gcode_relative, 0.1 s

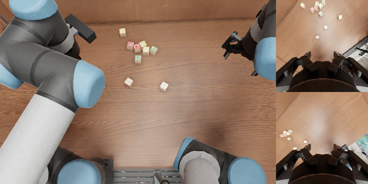R 324 -250 339, 0 -2 -100, -66 -75 1, 85. L 325 250 331, 0 0 -100, -68 -74 0, 85. Camera 24 40 916, 35 4 -93, -1 -100 -4

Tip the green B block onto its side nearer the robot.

T1 G91 G1 X2.3 Y4.1 Z-3.3 A-0.1 B-0.4 C0.4 S53.0
T2 G91 G1 X0.0 Y0.0 Z-0.1
